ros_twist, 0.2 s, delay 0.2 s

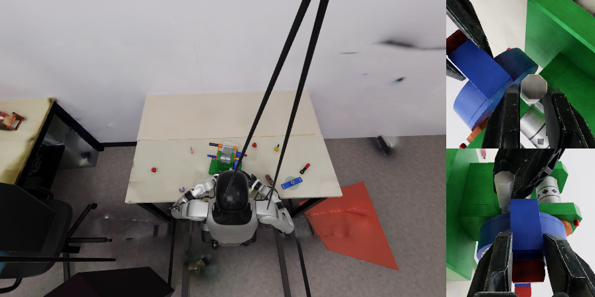R 245 -50 95, 63 77 0, 0 0 100, 22. L 252 5 83, 62 -61 -50, 13 70 -70, 16. Camera -179 24 1119, 49 2 -87, 1 -100 -1

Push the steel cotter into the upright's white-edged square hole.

right_twist: {linear: {x: 0.000, y: 0.000, z: 0.000}, angular: {x: 0.00, y: 0.00, z: 0.00}}
right_gripper: {position: 0.000}
left_twist: {linear: {x: 0.009, y: 0.000, z: 0.002}, angular: {x: 0.00, y: 0.00, z: 0.00}}
left_gripper: {position: 0.000}
